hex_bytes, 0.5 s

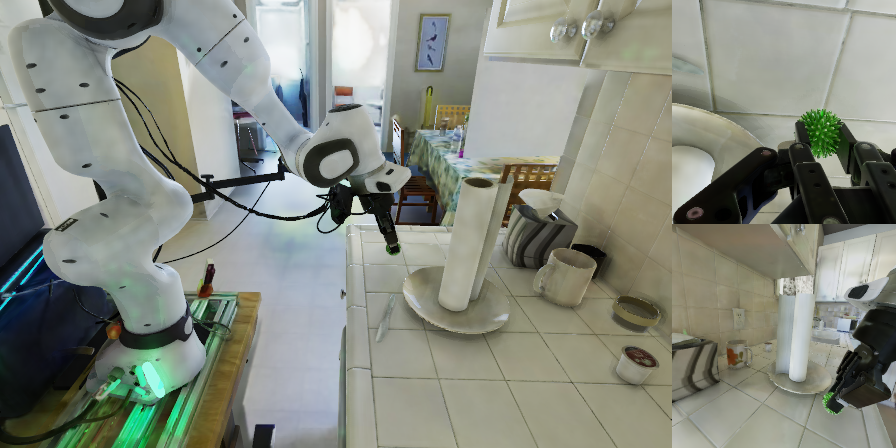R 143 418 694, 36 93 5, -8 -3 100, 26. Camera 490, 1 46 89, 100 -1 0

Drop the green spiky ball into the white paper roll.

5216BC3578027F8801FEC
